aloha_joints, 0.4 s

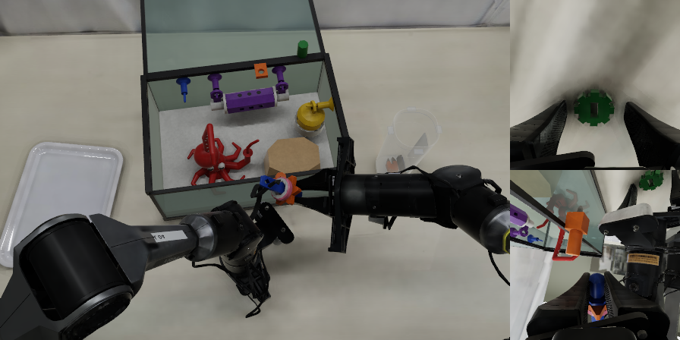R joints 15 84 -36 87 50 43, 249 -55 202, 21 86 -45, -97 15 -17, 14. L joints -54 114 -56 0 35 5, 184 36 15, 1 0 -100, -86 -51 0, 64. Camera 3 4 852, 40 1 -92, -2 -100 -1
[-0.948, 1.991, -0.975, -0.008, 0.611, 0.082, 0.65, 0.254, 1.467, -0.631, 1.514, 0.881, 0.758, 0.14]

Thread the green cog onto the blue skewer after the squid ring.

[-0.942, 1.993, -0.961, -0.021, 0.598, 0.091, 0.24, 0.254, 1.467, -0.631, 1.514, 0.881, 0.758, 0.00]
